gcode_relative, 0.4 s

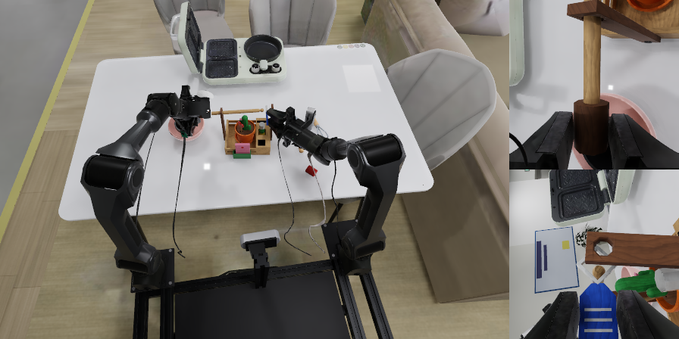R 421 -88 156, 73 67 -10, -14 1 -99, 24. L 456 156 153, 54 -22 -82, -83 3 -55, 24. Camera -188 3 885, 50 -3 -87, -7 -100 -1

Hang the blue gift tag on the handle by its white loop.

T1 G91 G1 X1.1 Y0.2 Z-1.5 A-0.5 B0.0 C0.2 S17.2
T2 G91 G1 X-1.3 Y-0.4 Z1.2 A1.1 B0.0 C1.4 S12.5
